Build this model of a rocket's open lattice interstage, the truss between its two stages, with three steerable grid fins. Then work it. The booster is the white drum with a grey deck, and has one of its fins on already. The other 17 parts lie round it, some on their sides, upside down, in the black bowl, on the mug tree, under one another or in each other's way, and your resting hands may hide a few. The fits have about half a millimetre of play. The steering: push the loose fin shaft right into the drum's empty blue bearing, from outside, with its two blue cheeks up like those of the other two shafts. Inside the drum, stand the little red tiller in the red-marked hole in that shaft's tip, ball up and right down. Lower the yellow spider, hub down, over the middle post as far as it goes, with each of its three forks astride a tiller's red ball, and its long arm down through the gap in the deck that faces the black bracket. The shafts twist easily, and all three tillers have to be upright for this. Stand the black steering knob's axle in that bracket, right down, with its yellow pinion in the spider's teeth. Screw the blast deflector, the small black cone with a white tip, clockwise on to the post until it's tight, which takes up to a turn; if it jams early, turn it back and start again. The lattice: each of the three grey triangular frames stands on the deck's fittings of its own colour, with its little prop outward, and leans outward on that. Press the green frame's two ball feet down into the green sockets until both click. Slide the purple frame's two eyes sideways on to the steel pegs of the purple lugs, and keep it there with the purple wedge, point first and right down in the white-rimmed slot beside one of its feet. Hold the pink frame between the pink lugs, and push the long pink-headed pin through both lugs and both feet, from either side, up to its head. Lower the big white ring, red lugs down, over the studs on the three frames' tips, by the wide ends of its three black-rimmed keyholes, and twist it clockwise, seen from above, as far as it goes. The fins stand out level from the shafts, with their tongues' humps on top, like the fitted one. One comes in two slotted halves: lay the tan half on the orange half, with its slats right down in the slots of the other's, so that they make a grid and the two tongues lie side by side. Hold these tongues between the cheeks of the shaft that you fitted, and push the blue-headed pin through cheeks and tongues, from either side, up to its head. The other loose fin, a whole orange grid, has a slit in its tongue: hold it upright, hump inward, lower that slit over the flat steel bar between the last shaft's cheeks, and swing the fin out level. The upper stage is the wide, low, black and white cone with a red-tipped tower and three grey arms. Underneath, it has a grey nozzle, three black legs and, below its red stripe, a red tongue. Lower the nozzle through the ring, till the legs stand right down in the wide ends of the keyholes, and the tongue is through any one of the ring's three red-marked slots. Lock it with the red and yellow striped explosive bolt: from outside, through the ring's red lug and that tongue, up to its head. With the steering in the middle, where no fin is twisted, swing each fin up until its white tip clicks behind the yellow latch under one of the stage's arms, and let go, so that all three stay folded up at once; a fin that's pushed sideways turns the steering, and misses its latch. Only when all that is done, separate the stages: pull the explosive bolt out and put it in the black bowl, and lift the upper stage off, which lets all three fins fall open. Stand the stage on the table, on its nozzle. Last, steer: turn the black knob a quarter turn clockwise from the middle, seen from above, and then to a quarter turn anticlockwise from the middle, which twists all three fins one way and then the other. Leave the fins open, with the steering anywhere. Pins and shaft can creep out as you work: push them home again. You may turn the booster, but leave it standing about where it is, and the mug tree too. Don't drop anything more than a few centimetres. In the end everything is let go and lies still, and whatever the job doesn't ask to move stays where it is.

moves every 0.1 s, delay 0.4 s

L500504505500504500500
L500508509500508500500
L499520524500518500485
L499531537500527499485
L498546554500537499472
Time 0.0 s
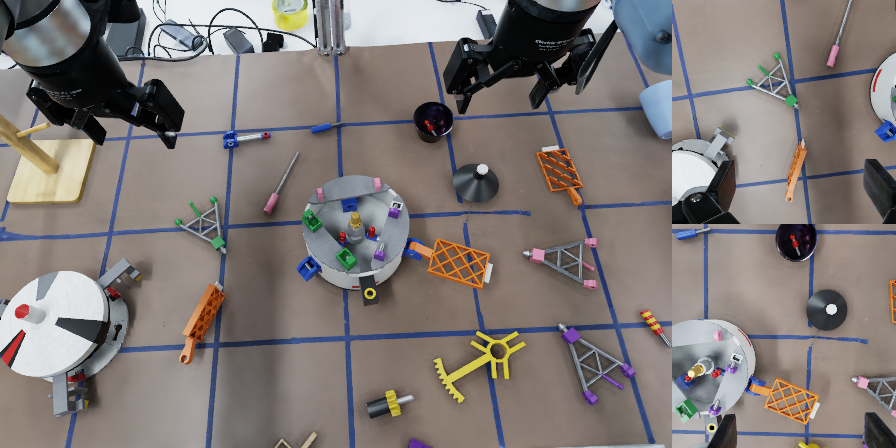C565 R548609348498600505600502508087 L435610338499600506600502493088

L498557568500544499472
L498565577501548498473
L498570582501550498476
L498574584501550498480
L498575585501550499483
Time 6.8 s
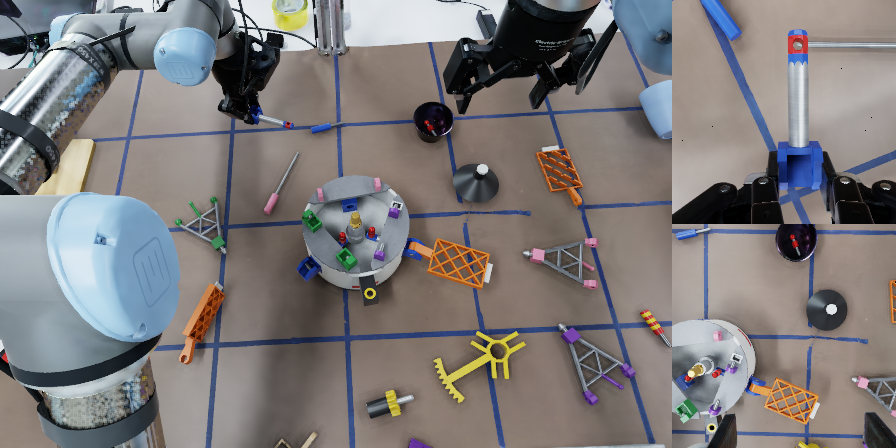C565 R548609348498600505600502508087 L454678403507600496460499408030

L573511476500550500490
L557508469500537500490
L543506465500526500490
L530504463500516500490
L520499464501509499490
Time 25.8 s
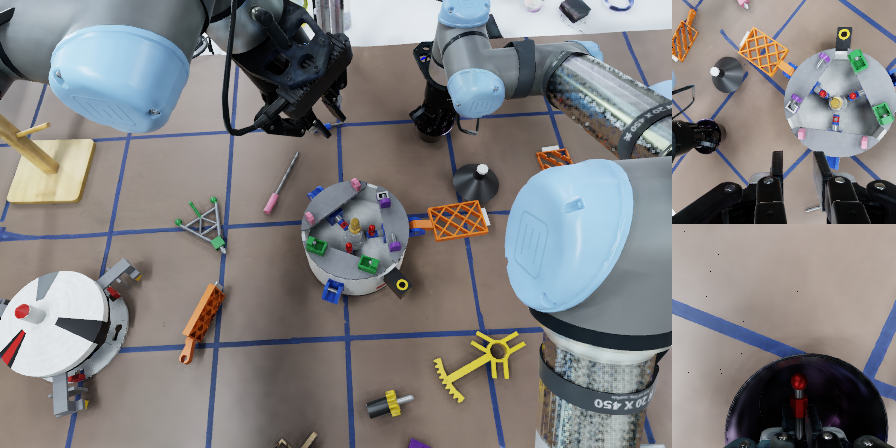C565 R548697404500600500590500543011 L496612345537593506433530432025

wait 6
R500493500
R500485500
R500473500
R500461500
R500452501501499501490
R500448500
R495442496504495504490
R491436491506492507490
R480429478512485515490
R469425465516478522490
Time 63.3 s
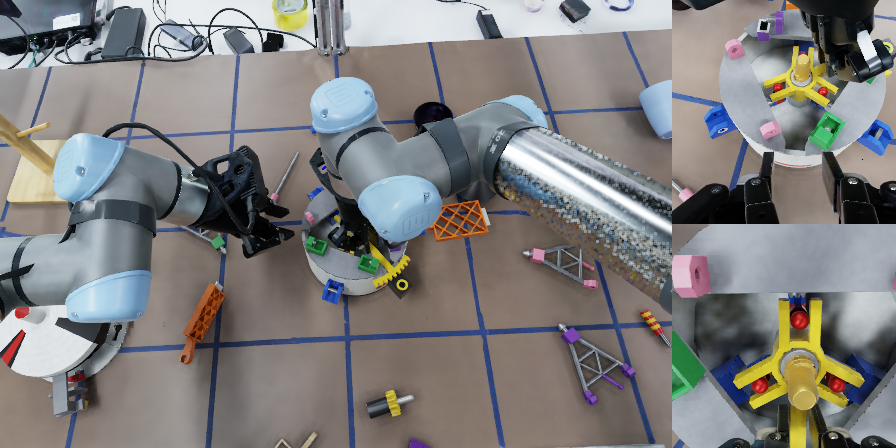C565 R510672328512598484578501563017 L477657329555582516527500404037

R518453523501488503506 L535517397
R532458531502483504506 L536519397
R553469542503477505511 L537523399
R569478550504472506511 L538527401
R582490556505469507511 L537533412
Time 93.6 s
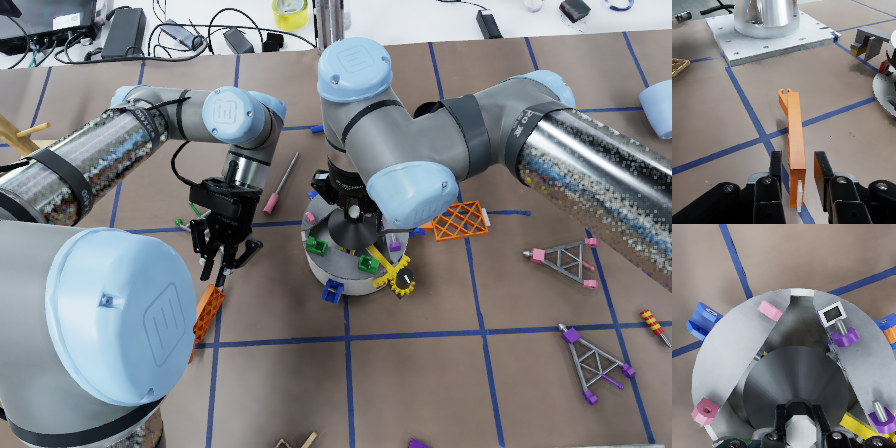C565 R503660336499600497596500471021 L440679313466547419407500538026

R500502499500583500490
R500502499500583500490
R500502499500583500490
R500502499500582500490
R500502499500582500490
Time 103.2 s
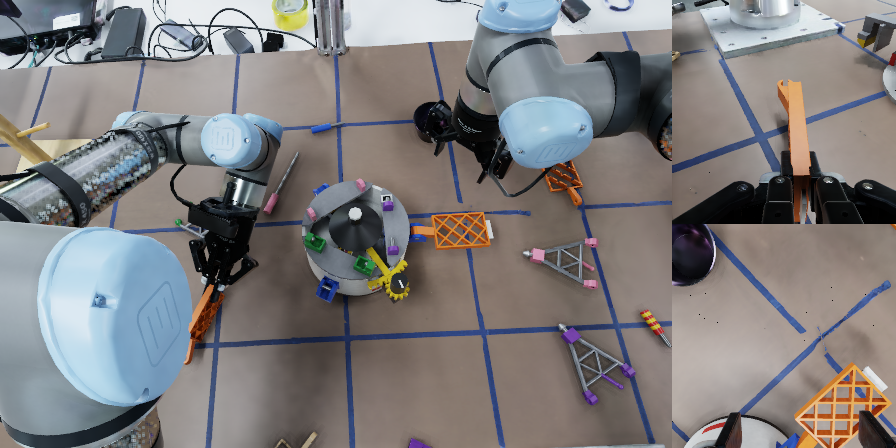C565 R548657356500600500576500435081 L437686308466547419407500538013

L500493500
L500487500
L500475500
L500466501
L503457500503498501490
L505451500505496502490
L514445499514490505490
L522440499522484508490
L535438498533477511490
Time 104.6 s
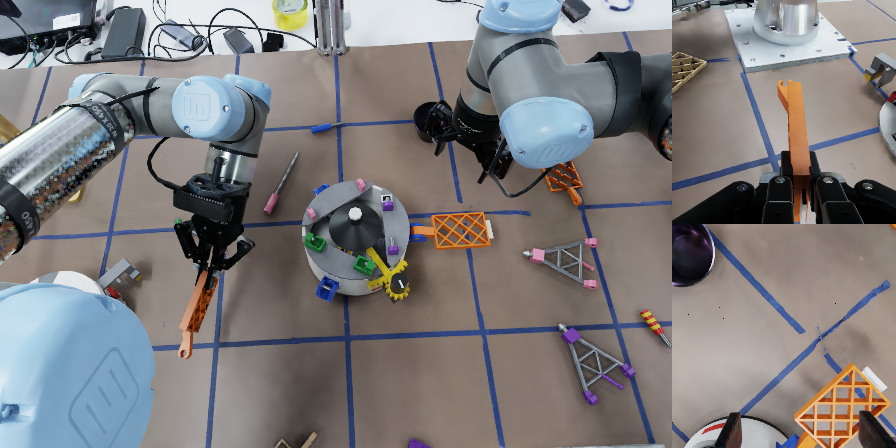C565 R548657356500600500576500435081 L442665308472559424404488525013

L564453497552463517490
L565456496552463516490
L565459497552463516490
L565462497553463516490
L563469497552464516490
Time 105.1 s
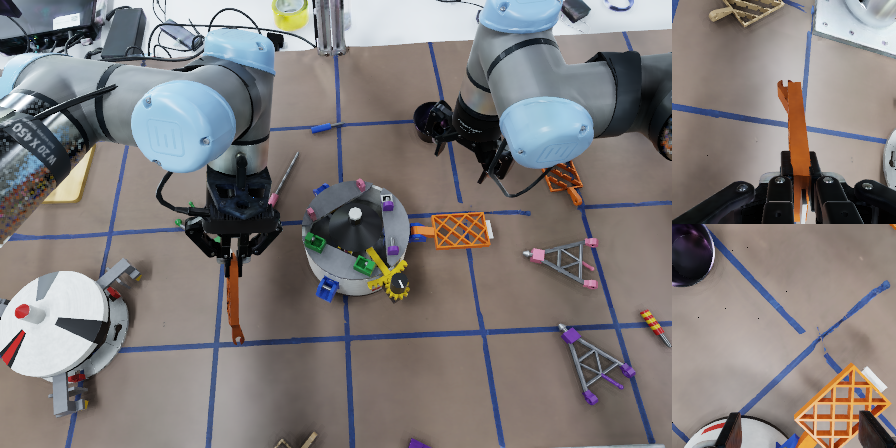C565 R548657356500600500576500435081 L457650308480584450406469484013

L561475497551464515490
L553487497543470513490
L546498497536475510490
L534512498525483507490
L525521499517488504490
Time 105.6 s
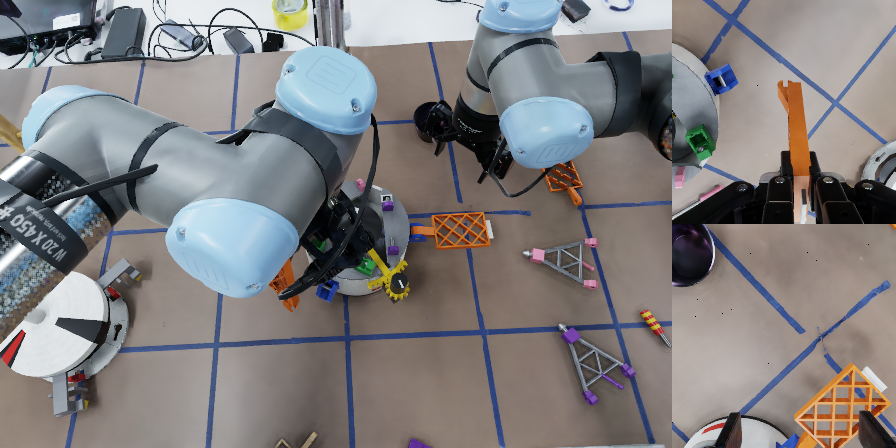C565 R548657356500600500576500435081 L477638308473596492429474435013

L516529499510493503490
L509533499505496502490
L505533500503498501490
L502531500
L501523500
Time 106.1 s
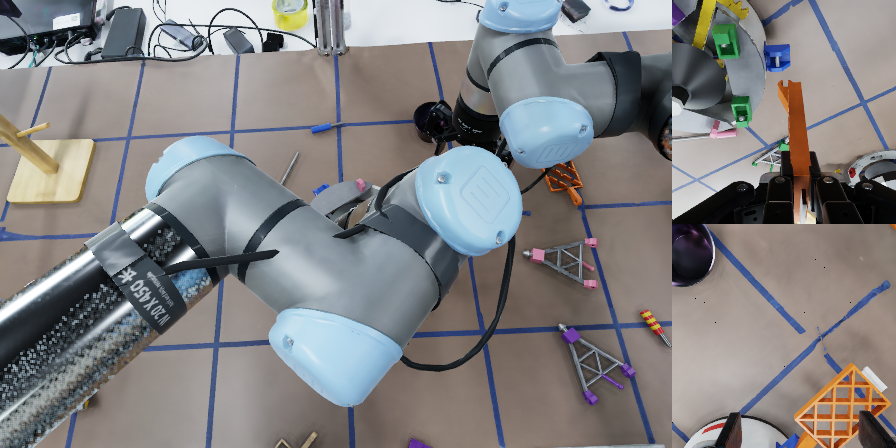C565 R548657356500600500576500435081 L491636307459589519452496413013

L500516500
L500509500
L500505500
L500503500
L500503500
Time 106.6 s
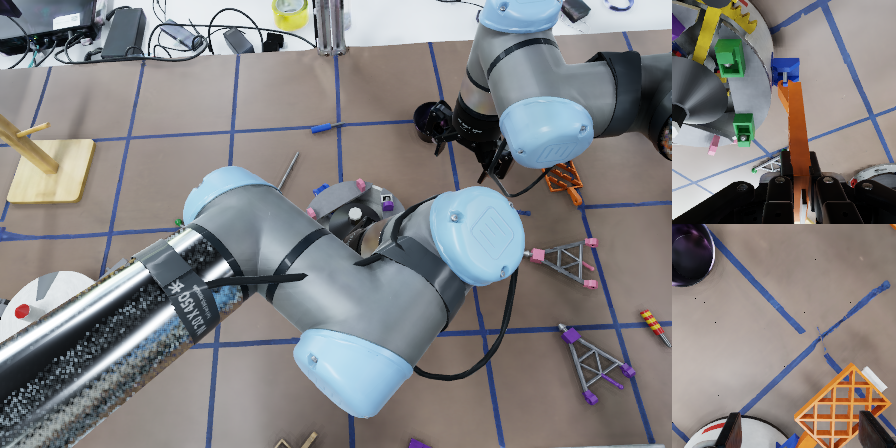C565 R548657356500600500576500435081 L493645307458588522455500411013

L500502499
hold
hold
hold
hold
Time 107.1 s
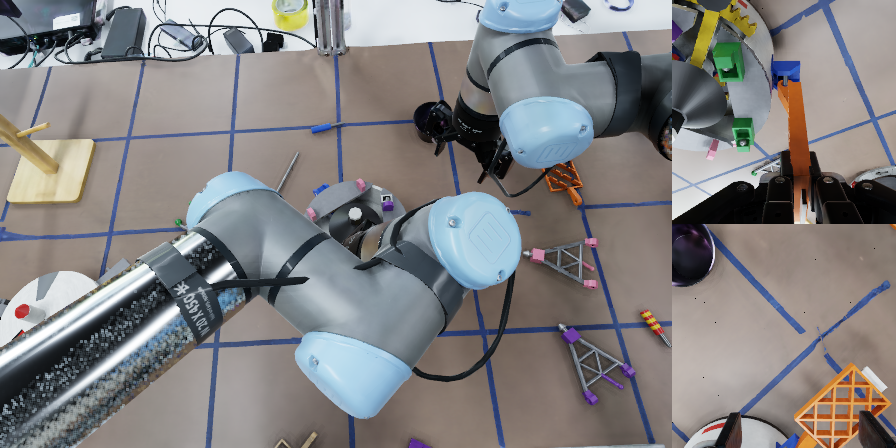C565 R548657356500600500576500435081 L493647307458588522455500411013

hold
L500502501
L500503501
L500505501
L500506501
L500506501
L500506500
L500505500
L500504500
L500503501
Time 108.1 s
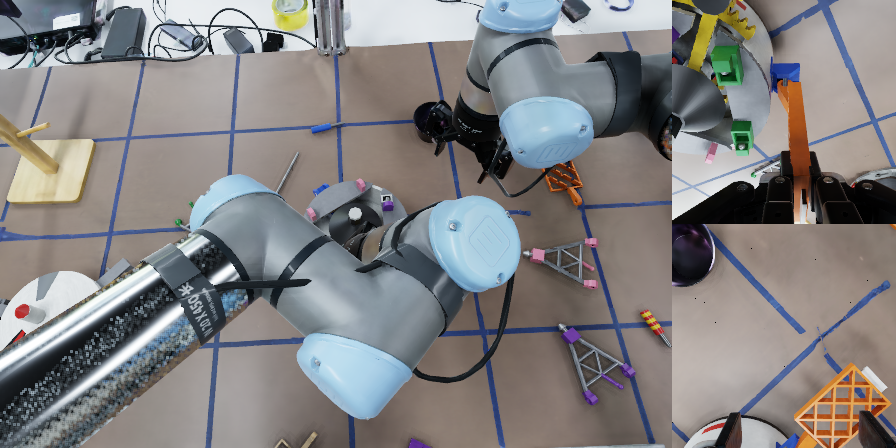C565 R548657356500600500576500435081 L493648307457588522455500411013

L500502501
hold
hold
hold
hold
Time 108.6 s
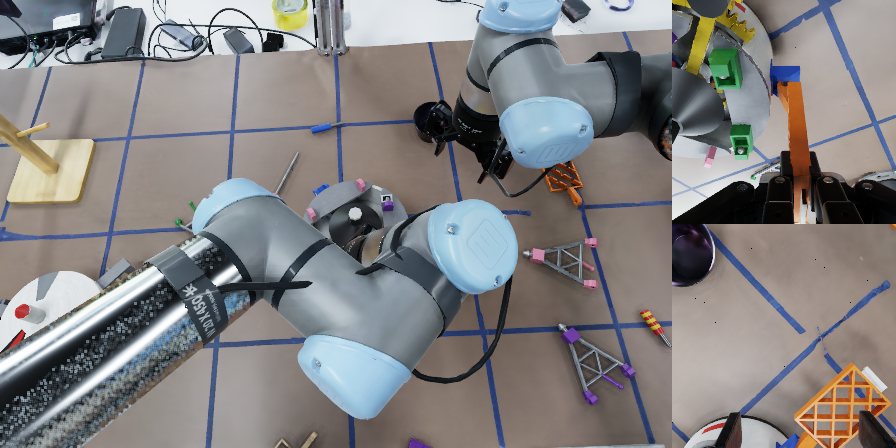C565 R548657356500600500576500435081 L493649307457588522455500411013

L500504500
L499507500
L499509500
L500509500
L500507500
L500506500
L500504500
L500502500
hold
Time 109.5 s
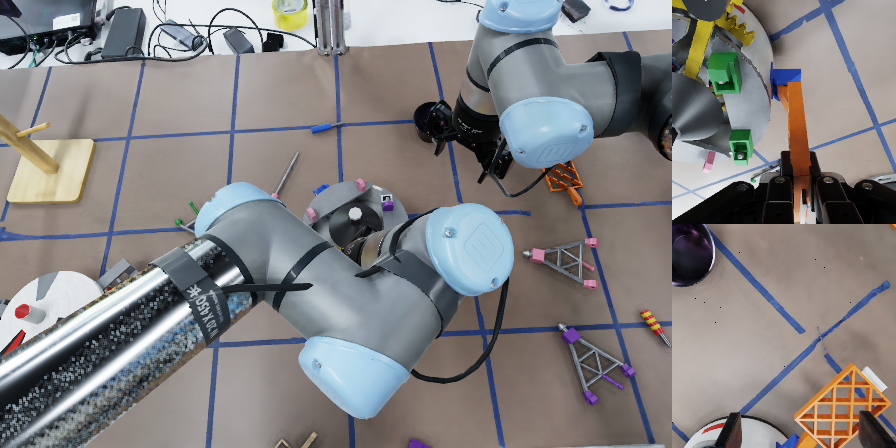C565 R548657356500600500576500435081 L493652307457588522455500411013

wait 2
L498501496503500498490
L496501493507500496490
L492503485515500491490
L489505479521500488490
L486508474527500485490
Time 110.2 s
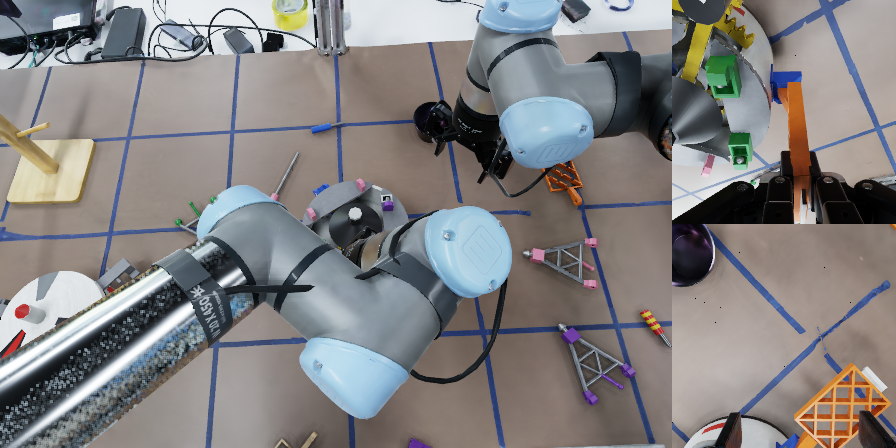C565 R548657356500600500576500435081 L493653307457588522455500411013

L484511471530500483490
L483514469532500482490
L483517469533500482490
L484520471533500482514
L485521473532500482512
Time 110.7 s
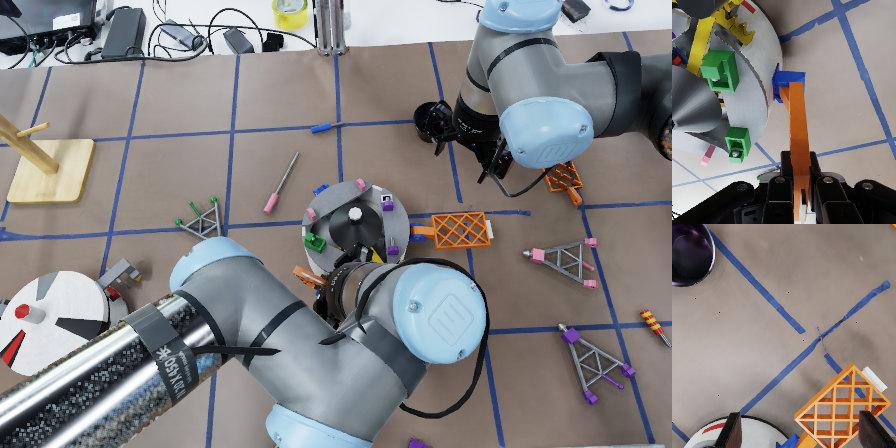C565 R548657356500600500576500435081 L491653304464587534455516412013

L500500500500500500512
L500500500500500500512
L500499500499500501506
hold
hold
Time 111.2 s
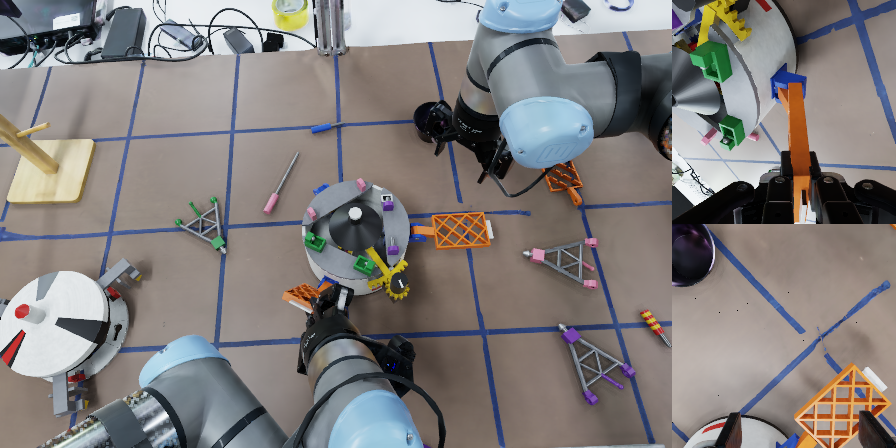C565 R548657356500600500576500435081 L488657297476578557460546421013

hold
hold
hold
L498500497503500497506
L496502494507500495506
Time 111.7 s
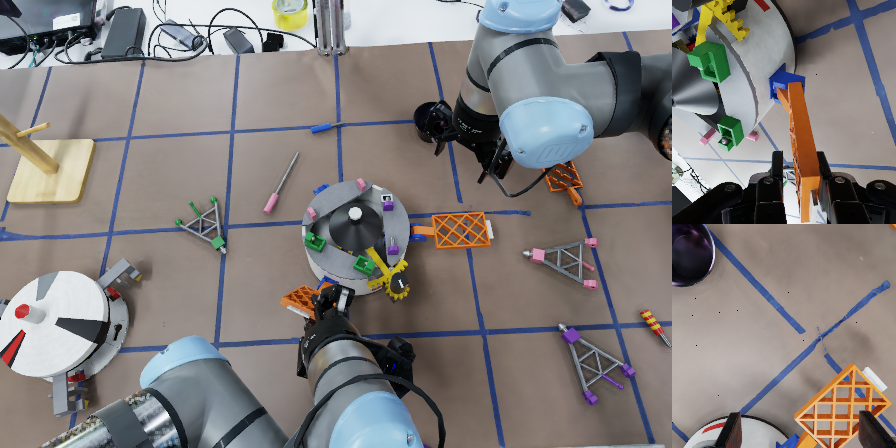C565 R548657356500600500576500435081 L488657297476578557459545421024

L493507489514501491517
L491512485519501489517
L490515483523500487523
L489519481525500486522
L489520481526500486524
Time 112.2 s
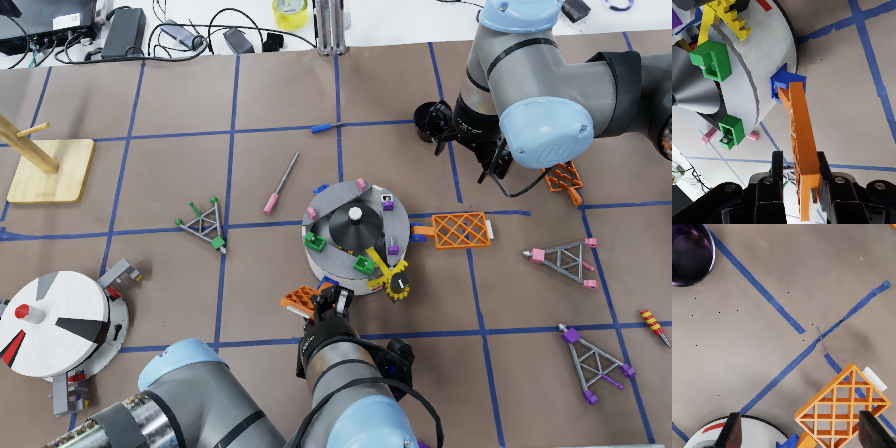C565 R548657356500600500576500435081 L487657296477577559460548422027

L489520482526500486522
L489520484525500486522
L490520485524500487520
L491521486523500487520
L491521487522500488517
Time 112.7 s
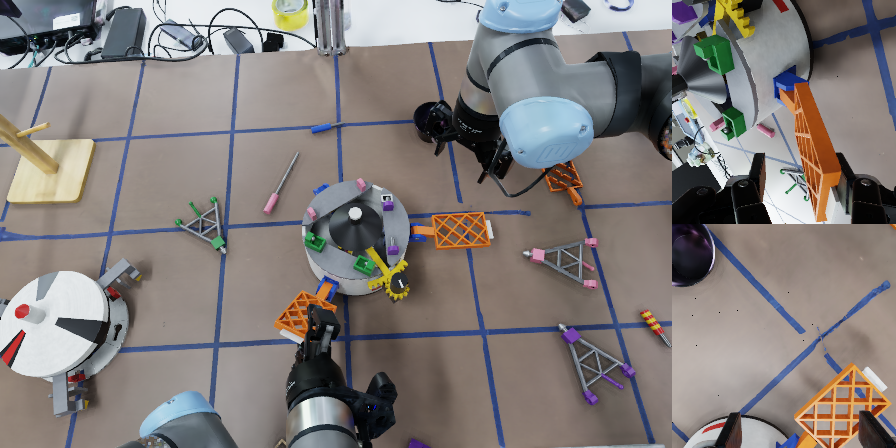C565 R548657356500600500576500435081 L485661292486563576467570436051

L492520489520500489510
L493519491518500490508
L494514493513500493500
L496509495509500495500
L497506497505500497500
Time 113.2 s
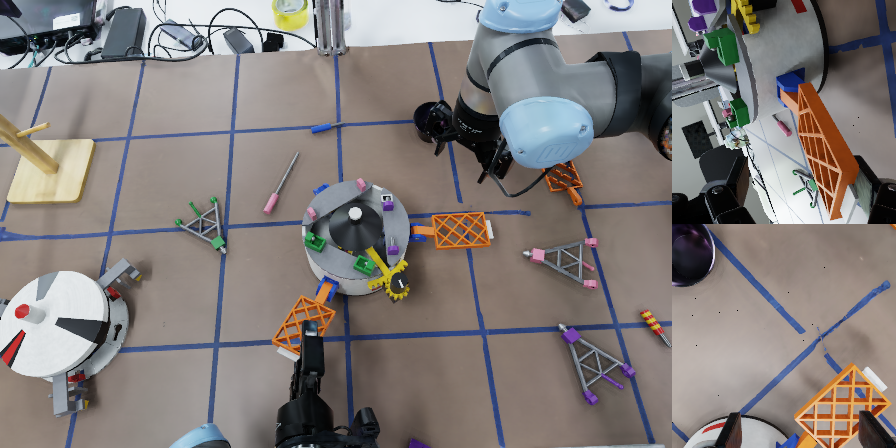C565 R548657356500600500576500435081 L483668288494543590478587456075

L498503498
L498502499
hold
hold
hold
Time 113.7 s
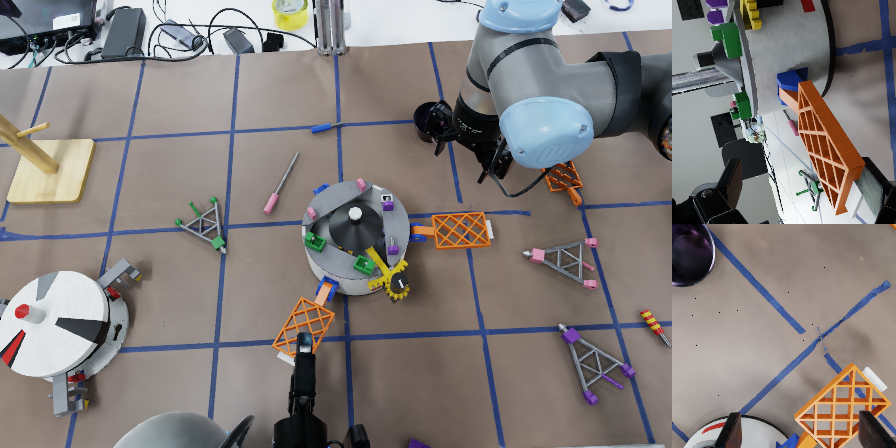C565 R548657356500600500576500435081 L482671286496531595484594468080

hold
hold
hold
L500500493
L501499486
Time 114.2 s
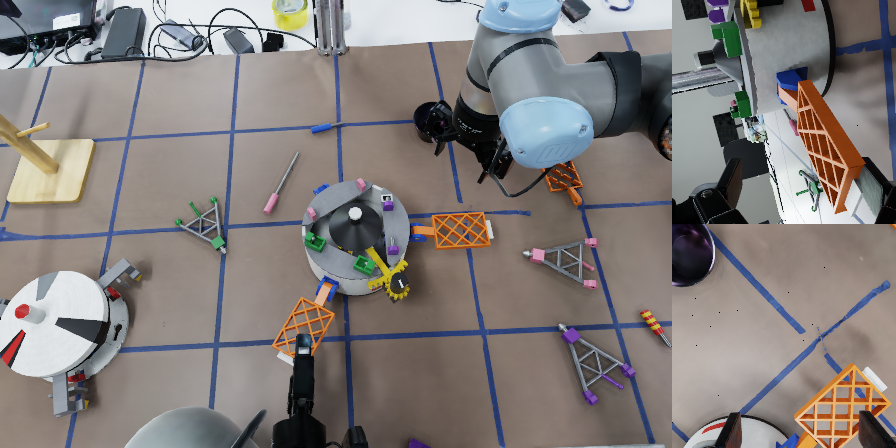C565 R548657356500600500576500435081 L482672286497531595485594469080

L501498474
L502497465
L501491463
L501484465
L501469472
L501456478
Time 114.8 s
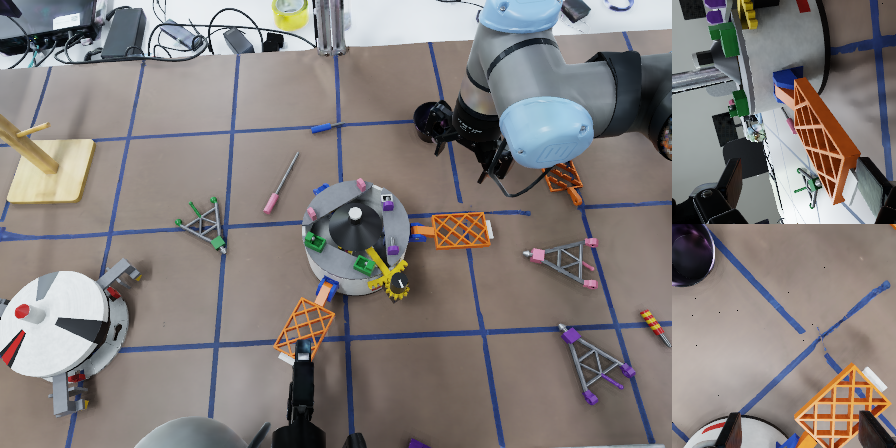C565 R548657356500600500576500435081 L482672283496531595484594469080

L500445484
L500439488
R496501494 L497440496497499499500
R491501487 L494444503494498499500
R478502468 L488452517488496498486
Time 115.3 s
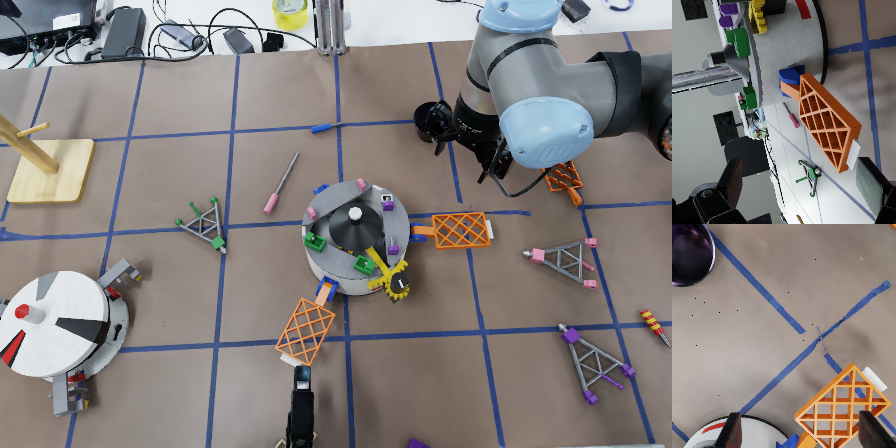C565 R548657356500600500576500435081 L482666274496531595484594469080

R467503452 L483459528483495497486
R455504434 L477468544478493496474
R447505422 L472474557474492496474
R441505414 L467481568471491495474
R438506409 L463486575469491495477
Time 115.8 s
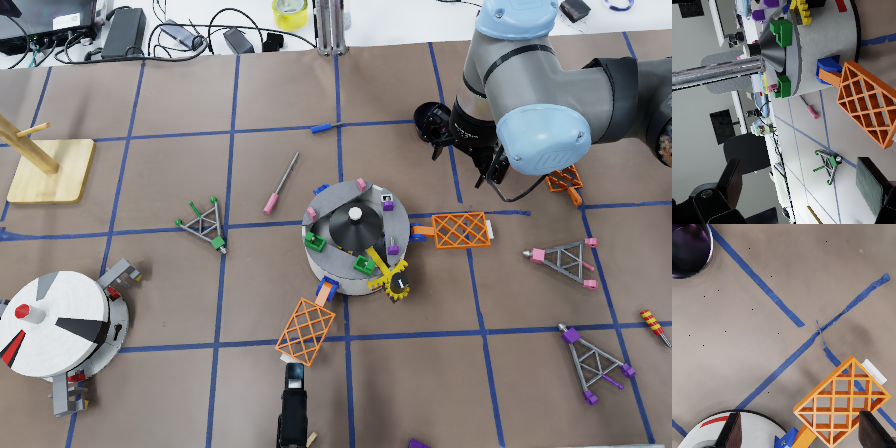C565 R546657353500600500576500435081 L481649274495535593485592464080

R437506407 L460491582467490494474
R437506405 L458494587466490494477
R437507405 L456496591465490494483
R437507405 L455498594465489493485
R437508405 L455500595465489493495
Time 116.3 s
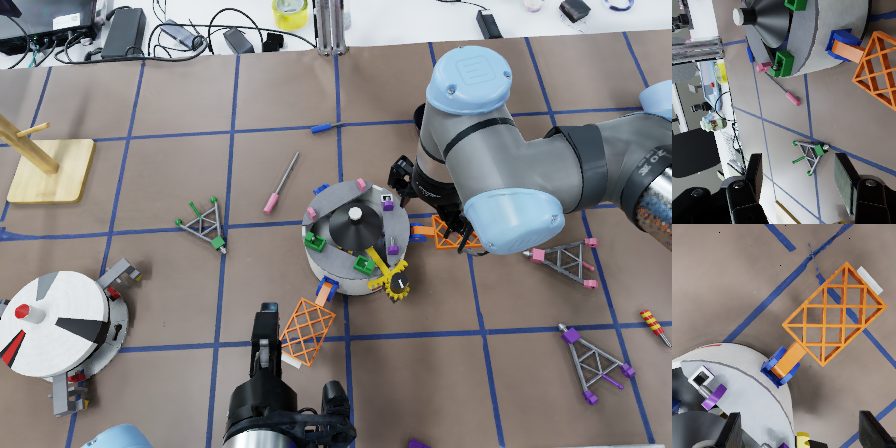C565 R530659330500600500576500435081 L473642291489560580493579439050

R437508405 L455502596465489493500
R437509405 L458503590467490494500
R437510405 L460503584470491494500
R437511405 L468502568477493496500
R437513405 L475502553483495497500
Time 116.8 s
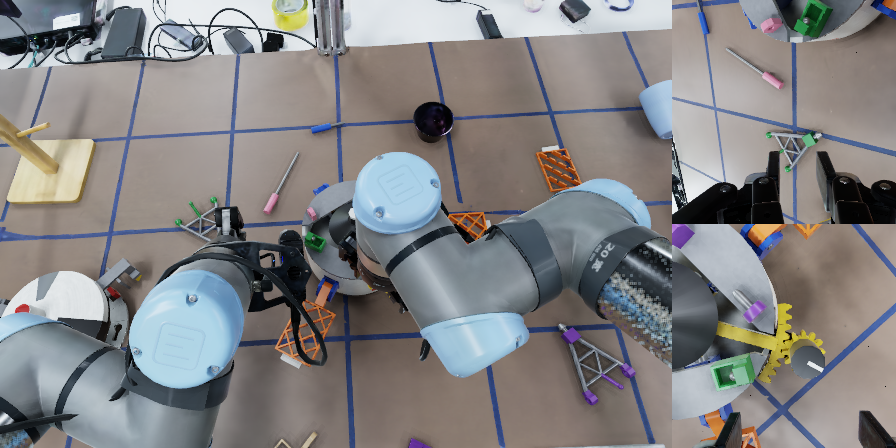C565 R513660304500600500576500435081 L461642316487583555504555417029

R437516405 L484501535489496498500
R437519405 L490501521494498499500
R440523410 L495500511497499499500
R442527413 L498500506
R450533425 L499499503
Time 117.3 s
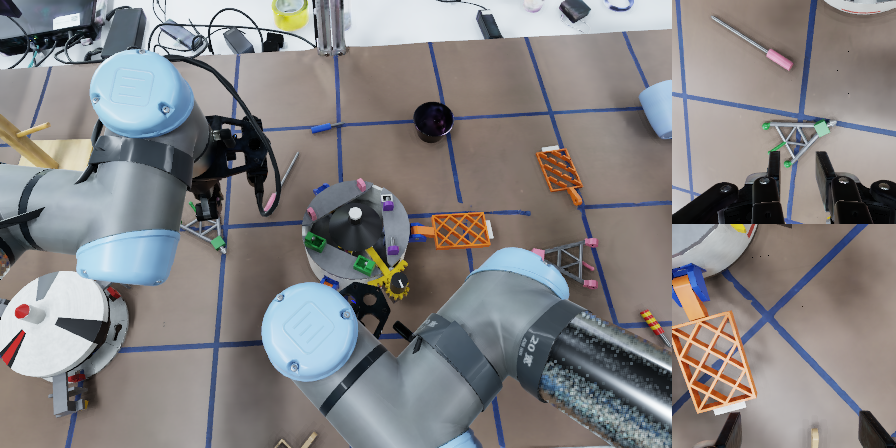C565 R492664272500600500576500435081 L449643341488596524515526405028

R457538436 L500499502
R469542454
R479546469
R488548482
R494549490
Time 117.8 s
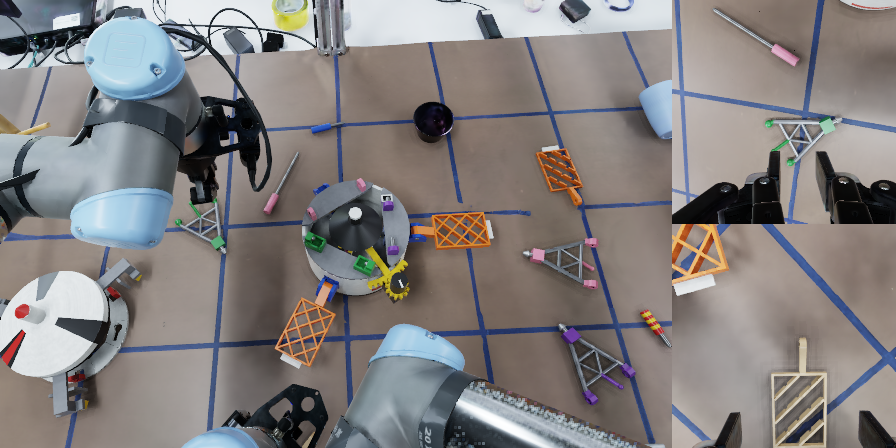C565 R476670247500600500576500435081 L447643345489597520517522404028

R497545495
R499540497
R500529498
R500519499
R500511499
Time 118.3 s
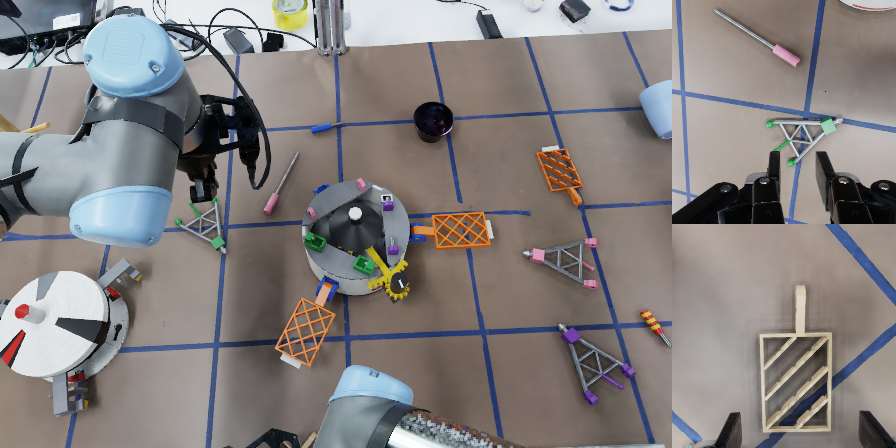C565 R469684236500600500576500435081 L447643345489597520517522404028

R500506500
R500503500
hold
hold
hold
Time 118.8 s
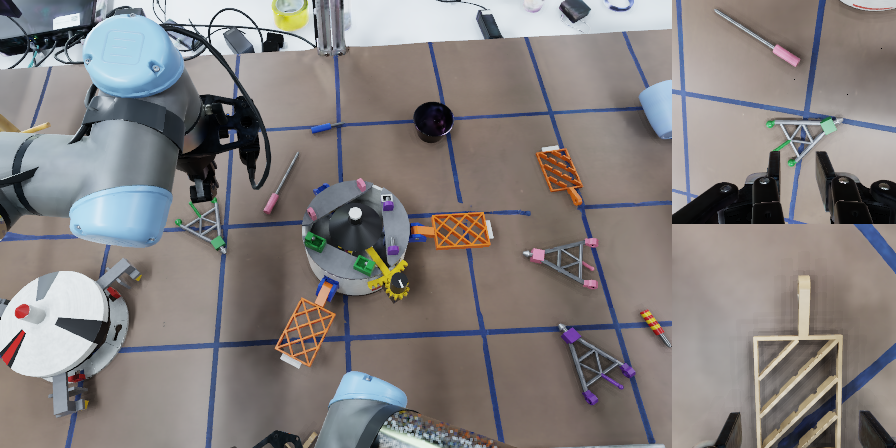C565 R469693235500600500576500435081 L447643345489597520517522404028

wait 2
R501505500
R501511500
R501514500
R500516500
R500512500
R500508500
R500504500500500500460
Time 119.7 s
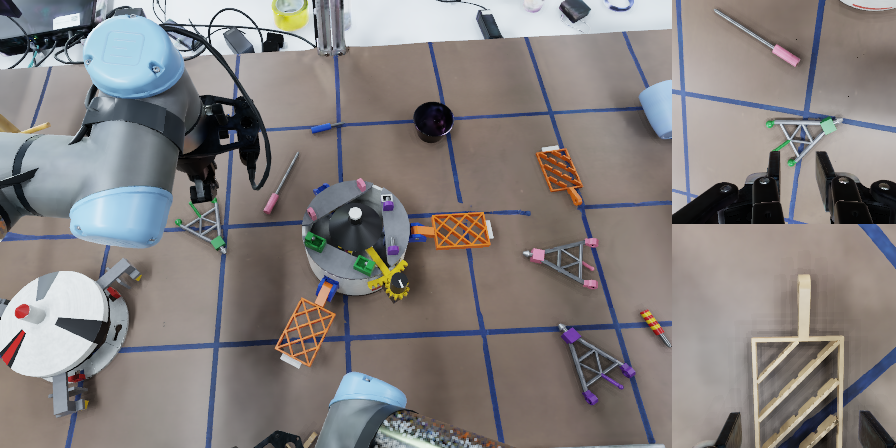C565 R469694235500600500576500435081 L447643345489597520517522404028

R500502500500500500460
R500501500500500500460
hold
R500499500500500500460
R500499500500500500460
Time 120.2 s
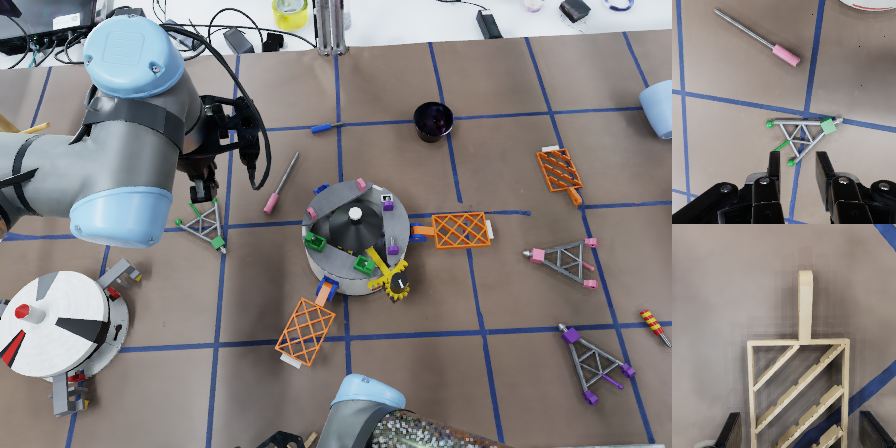C565 R469698235500600500576500435081 L447643345489597520517522404028

R500499500500500500460
R500499500500500500460
hold
hold
hold
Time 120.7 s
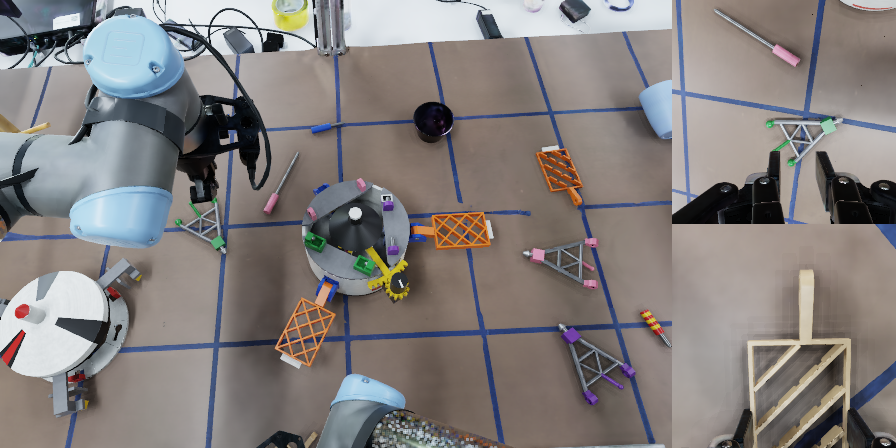C565 R469698235500600500576500435065 L447643345489597520517522404028

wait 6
R500493501
R500485501
R500474501
R500465501
R506457506500504500490
R512451512500508500490
R527446526500516500490 L502502506500500497500
R539443539500523500490 L504505511500500493500
R553445552499529500490 L511512528499500485500
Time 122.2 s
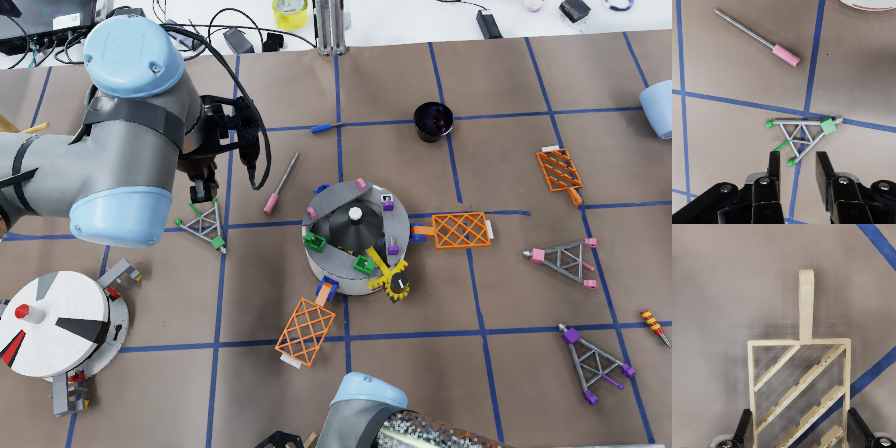C565 R469693235500600500576500435065 L447643345489597520517522404028

R564449561499533500490 L517519544499500477500
R571455568499536500490 L525527563499500468500
R575460571500537500490 L530532578499500462500
R578466574500538500490 L534537588499500459500
R580470575500538500490 L537539594499500457500
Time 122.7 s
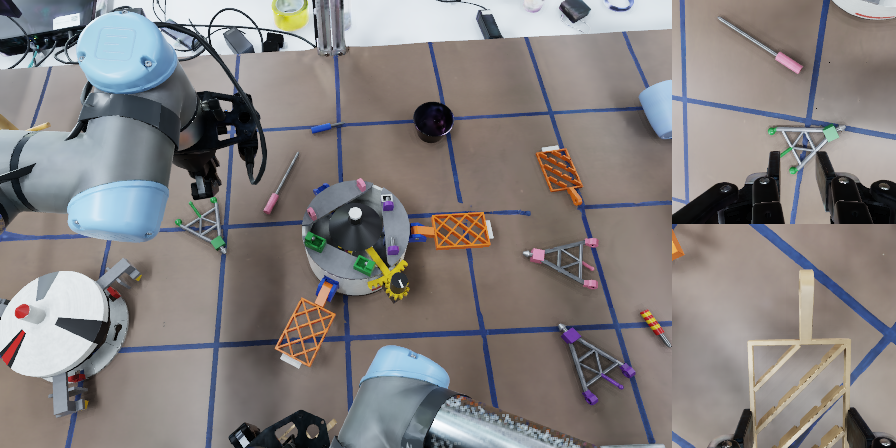C565 R475678242500600501566501425065 L448644347493598520517521404028

R581475576500538500490 L538543595499500458500
R582478577500537500490 L539545595499500459500
R582482578499537500490 L540549589499500462500
R583485578499537500490 L540552583499500465500
R583489579499537500490 L538553568500500472500
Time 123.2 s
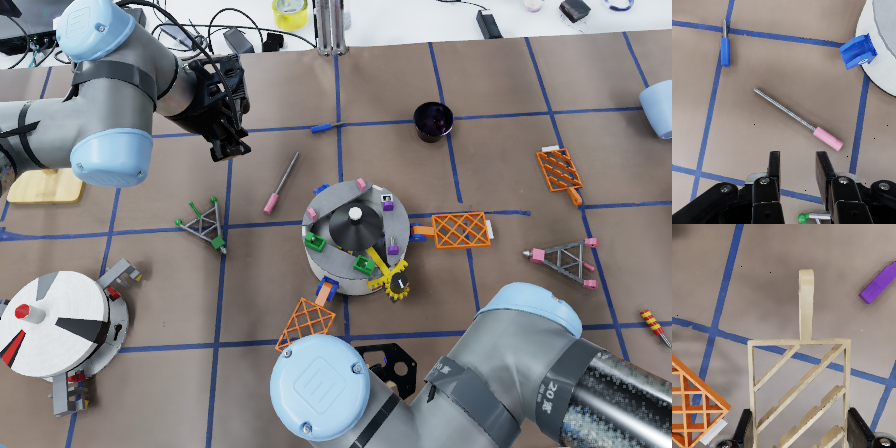C565 R499664267500600500530500405065 L457654371532593519524512404028

R583491580500537500490 L536554555500500478500
R583494580500537500490 L533552539500500486500
R584496580500536500490 L530549527500500491500
R584500580500536500490 L529547517500500495500
R584503580500536500490 L527545512
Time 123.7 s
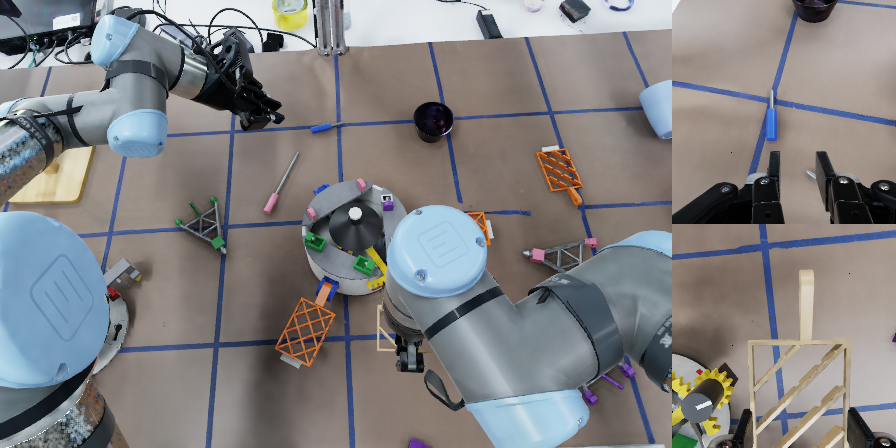C565 R523658291500600500491500400065 L469668398564574519527502404028

R584506580500536500490 L523540508
R584509581500536500490 L521536506
R583512580500536500490 L515526503
R583515580500536500490 L510517502
R583519580500535500490 L506510501
